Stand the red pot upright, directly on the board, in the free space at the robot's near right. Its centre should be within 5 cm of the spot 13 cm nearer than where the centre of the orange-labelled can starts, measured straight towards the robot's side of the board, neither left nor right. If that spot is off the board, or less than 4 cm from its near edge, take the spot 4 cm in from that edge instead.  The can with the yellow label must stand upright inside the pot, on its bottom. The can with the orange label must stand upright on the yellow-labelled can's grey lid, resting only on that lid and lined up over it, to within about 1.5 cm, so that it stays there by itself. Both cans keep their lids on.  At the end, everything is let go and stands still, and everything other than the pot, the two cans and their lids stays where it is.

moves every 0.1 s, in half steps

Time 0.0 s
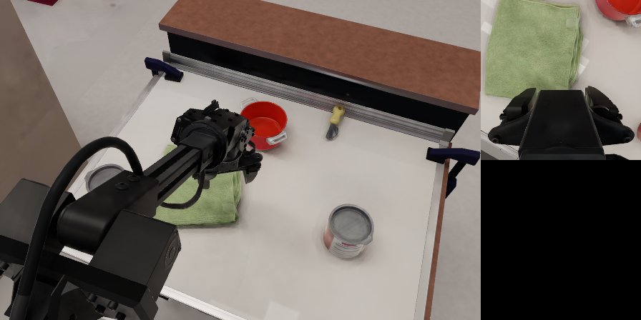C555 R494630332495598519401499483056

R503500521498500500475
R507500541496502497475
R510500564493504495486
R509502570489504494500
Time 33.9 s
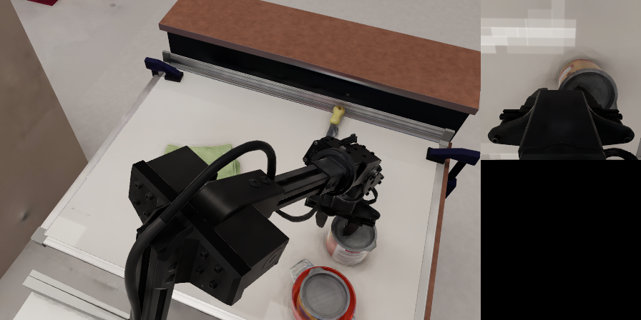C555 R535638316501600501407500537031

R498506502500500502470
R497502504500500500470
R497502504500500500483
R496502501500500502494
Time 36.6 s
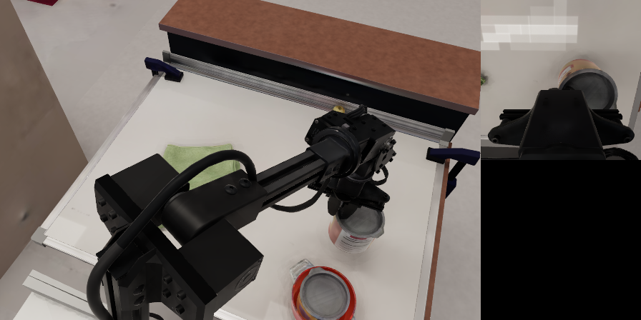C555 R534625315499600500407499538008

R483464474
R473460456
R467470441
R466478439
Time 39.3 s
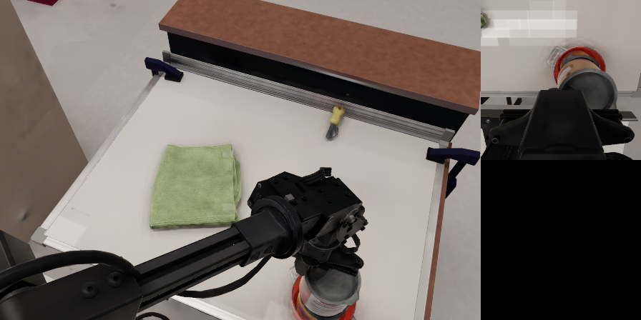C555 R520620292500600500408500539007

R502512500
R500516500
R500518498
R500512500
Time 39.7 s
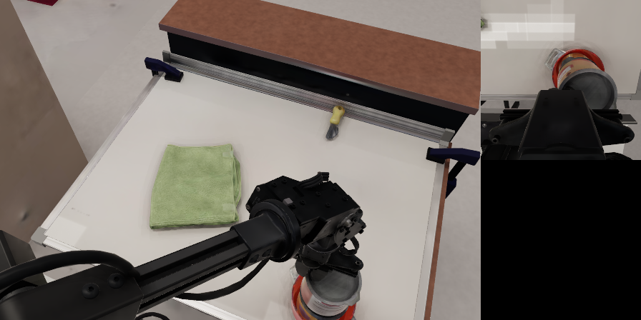C555 R520621292502600501408501538007

R498512500
R498514500
R500512500498500502514
R500508500498500502511
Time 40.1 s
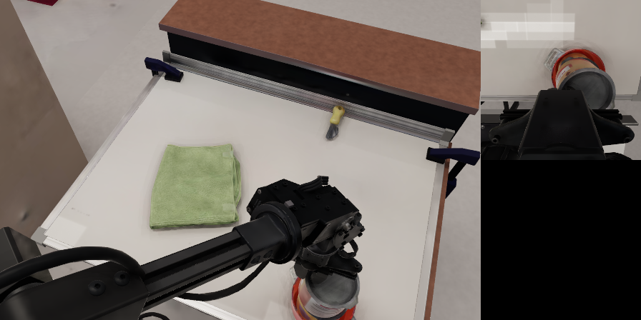C555 R521623292502600501408502538014

R500504500500500500508
R498504502
R498504500
R498504500
R498504500
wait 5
R500482500
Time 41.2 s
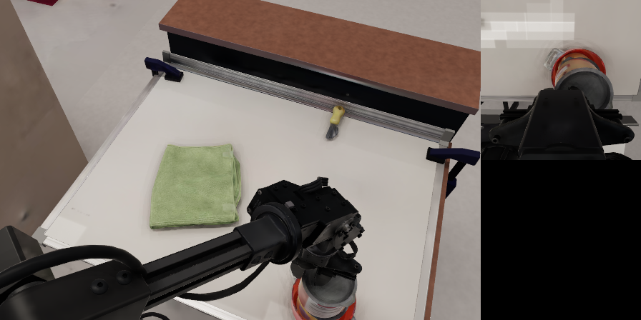C555 R520623292502600501408502538018

R500464500
R496444503500500500539
R493428507502502498539
R482426512503500496525
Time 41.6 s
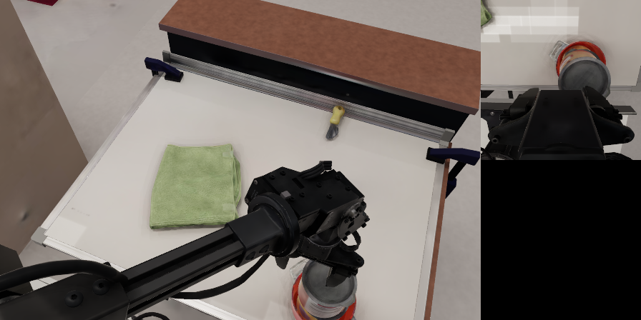C555 R518615291498600499408499539053

R474432515503500496506
R482456512
R495478505
R500492502
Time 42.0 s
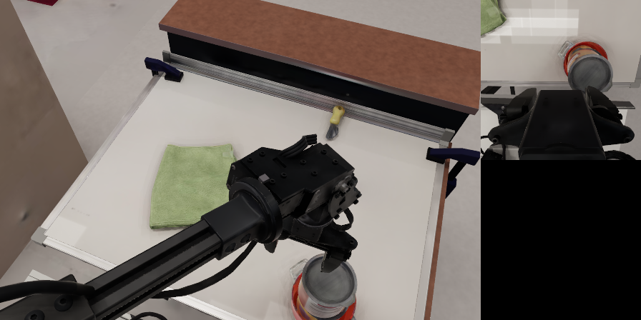C555 R516609293499600499407500538056

R500492502
R500492500
R500492502
R500494500
hold
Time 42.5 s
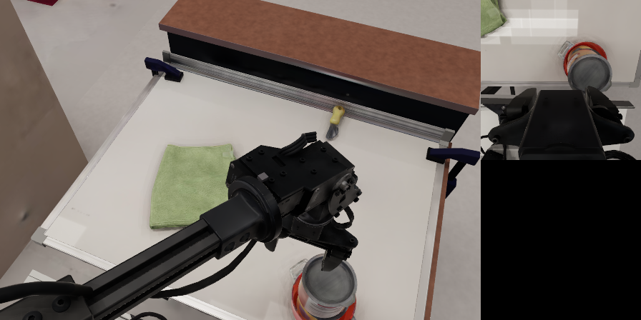C555 R516608293500600500408500538056

hold
hold
hold
hold
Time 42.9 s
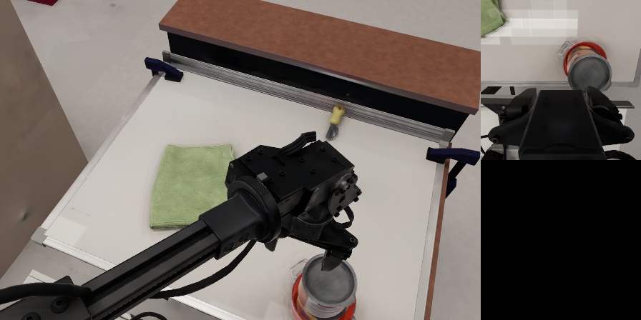C555 R516608293500600500408500538056

hold
hold
hold
hold
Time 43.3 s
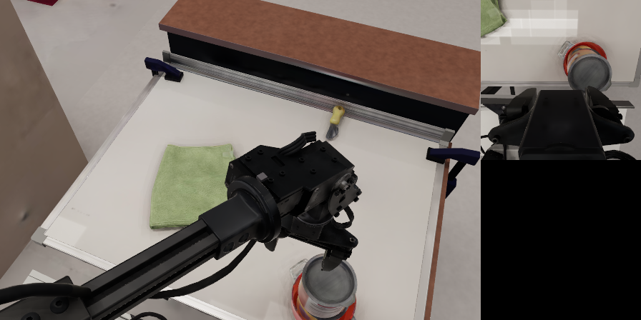C555 R516608293500600500408500538056

hold
hold
hold
hold
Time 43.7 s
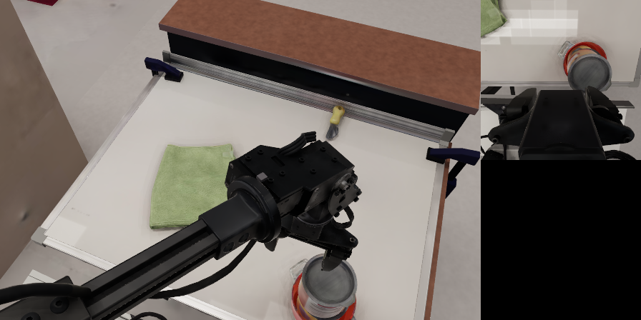C555 R516608293500600500408500538056

done
